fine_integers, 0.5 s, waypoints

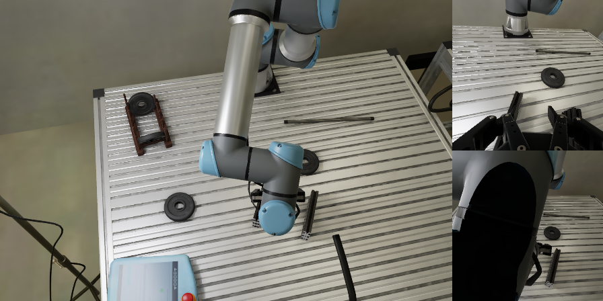R 505 -59 93, -57 26 -78, 27 96 12, 60. Camera 997 -316 1126, -53 12 -84, 22 98 0
50509,-5899,9331,-2898,-24634,-2614,5991

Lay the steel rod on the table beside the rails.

37973,8895,9928,7610,-27098,-2166,5978
